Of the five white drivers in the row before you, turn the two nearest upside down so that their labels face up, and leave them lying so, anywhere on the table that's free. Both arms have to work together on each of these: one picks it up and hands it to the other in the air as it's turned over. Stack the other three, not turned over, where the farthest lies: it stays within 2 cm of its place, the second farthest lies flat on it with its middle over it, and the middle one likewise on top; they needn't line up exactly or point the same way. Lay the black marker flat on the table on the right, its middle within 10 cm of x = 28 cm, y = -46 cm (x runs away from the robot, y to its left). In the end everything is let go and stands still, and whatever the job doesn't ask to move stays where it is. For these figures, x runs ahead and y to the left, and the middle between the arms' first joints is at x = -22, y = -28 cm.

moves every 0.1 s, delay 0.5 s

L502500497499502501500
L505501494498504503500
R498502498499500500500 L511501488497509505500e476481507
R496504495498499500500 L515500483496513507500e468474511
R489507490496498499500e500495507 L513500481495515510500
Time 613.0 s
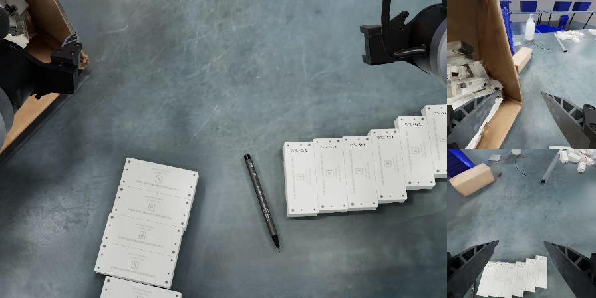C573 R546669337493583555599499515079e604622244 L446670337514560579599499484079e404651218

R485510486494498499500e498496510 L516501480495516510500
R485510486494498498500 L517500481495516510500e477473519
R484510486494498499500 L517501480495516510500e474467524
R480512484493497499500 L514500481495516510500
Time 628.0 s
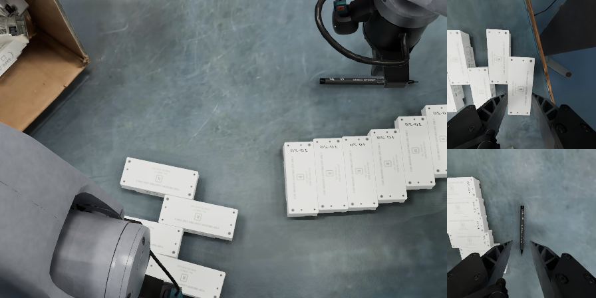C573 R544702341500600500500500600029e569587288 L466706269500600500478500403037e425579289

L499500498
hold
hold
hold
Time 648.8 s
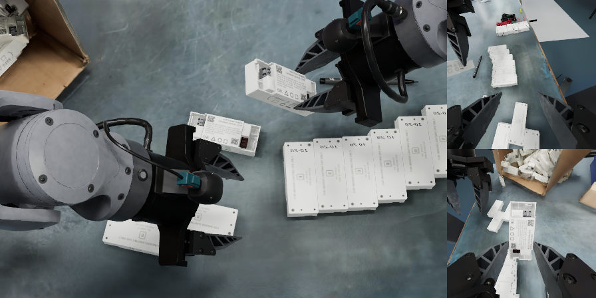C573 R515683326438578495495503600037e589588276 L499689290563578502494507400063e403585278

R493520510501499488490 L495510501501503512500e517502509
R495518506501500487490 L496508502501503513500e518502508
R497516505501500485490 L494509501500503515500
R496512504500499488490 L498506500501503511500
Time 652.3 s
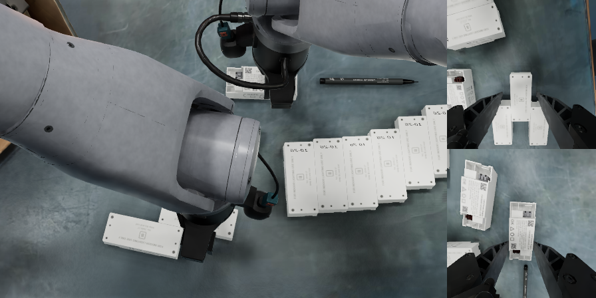C573 R512713339500600500500500600037e550598293 L490713293500600501479500402060e442587293

L500501499499500500489
L500501499500500500489
L500501499500500499489
hold
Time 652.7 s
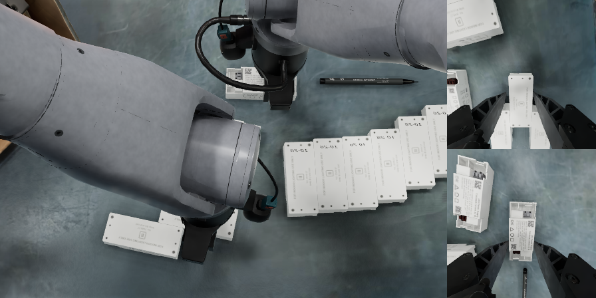C573 R512714339500600500500500600051e549599293 L490715293499600501479500402037e443588293

R501492499 L500495499
R501484499 L500490499
R504468500 L501480500
R508458499 L501472500
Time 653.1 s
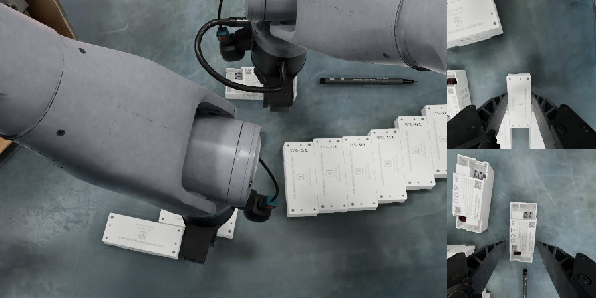C573 R512714339500600501500499600053e549599293 L490715293499600500479500402037e443588293

R509463501 L502476501
R508473501 L502483501
R504487499 L501491499
R501494500 L501496499
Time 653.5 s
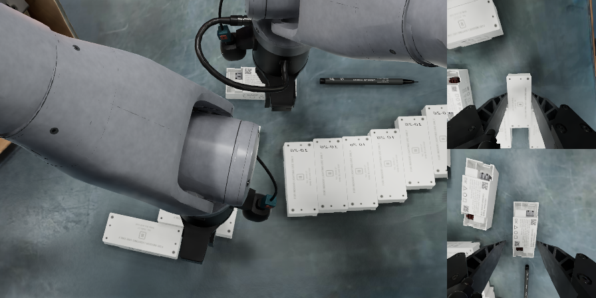C573 R513709338500600500499500600053e552595293 L490711293499600500479500402037e442585293

hold
hold
hold
hold
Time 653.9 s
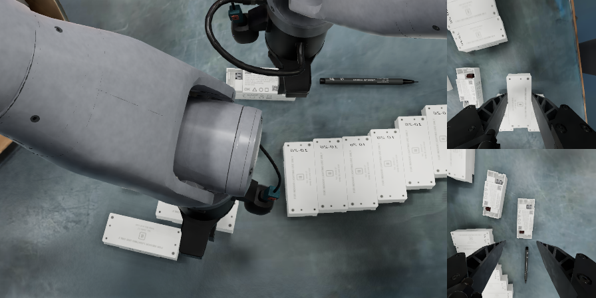C573 R516698338500600501500499600053e556586292 L490704293500600500479500402037e440580292

hold
L497500504
L493501507
L486501514
L480501519
L477501523
L476502524
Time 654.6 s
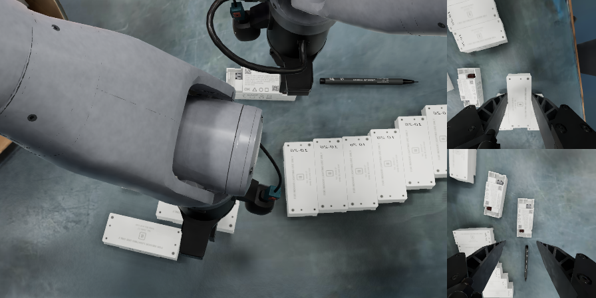C573 R516698338500600501500499600053e557586292 L490703293500600500479500402037e439579292

L481504519
L486506514
L493509506
L496511502
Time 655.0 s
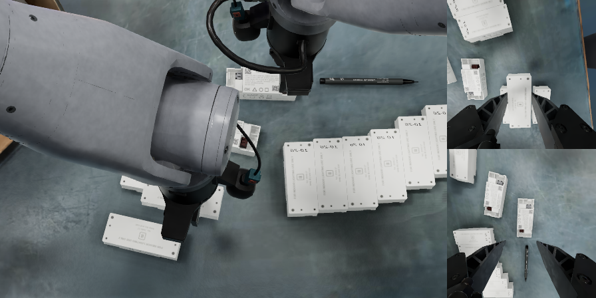C573 R516698338500600500500500600053e557586292 L483704299500600499479499402037e437578291

L499509499
L500507499
L500504499500500500518
L500502499500500500518
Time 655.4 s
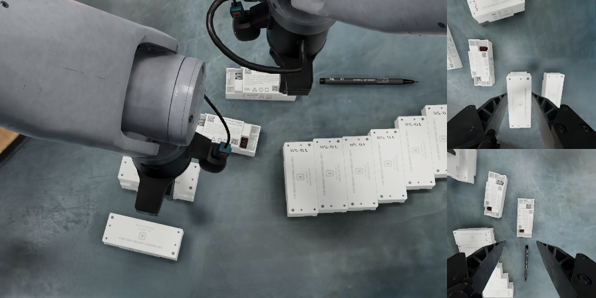C573 R516698338500600500500500600053e557586292 L477706305500600500479500402037e435578291

L500501499500500500513
hold
L500496499
L500491499
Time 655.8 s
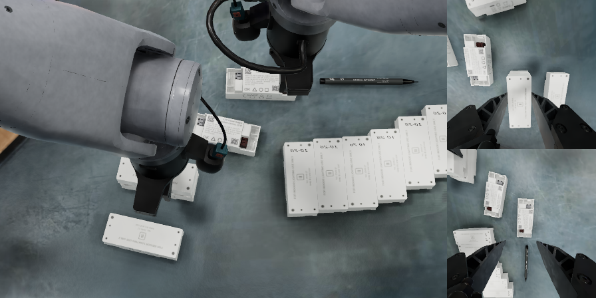C573 R516698338500600500500500600053e557586292 L477708305500600500480500402041e435579291

L498481494
L496474488
L493473480
L491475474
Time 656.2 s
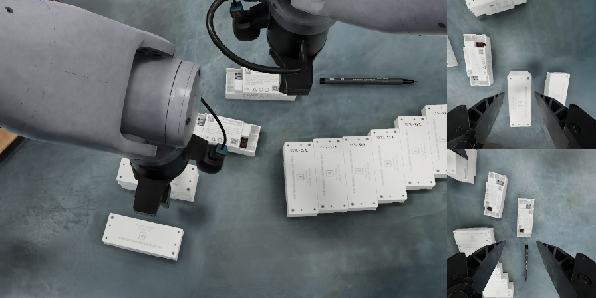C573 R516698338500600500500500600053e557586292 L477708305500600500480500402053e434578291

L492482477e480489491
L495487485e485494494
L498494493
L499498498
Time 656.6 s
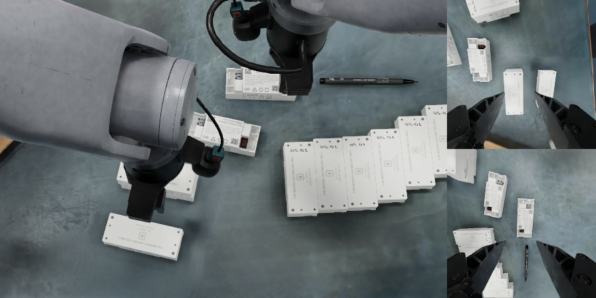C573 R516698338500600500500500600053e557586292 L476699300500600500480500402053e431573289

hold
hold
L499504497
L498508494
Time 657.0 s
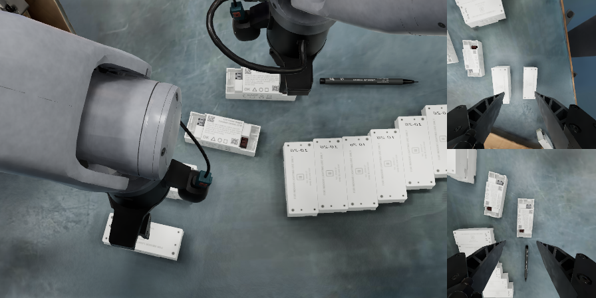C573 R516698338500600500500500600053e557586292 L473693293500600500480500402053e425568286

L495517486499501501500
L493523482
L494529483
L495531488499501500500
L498529493
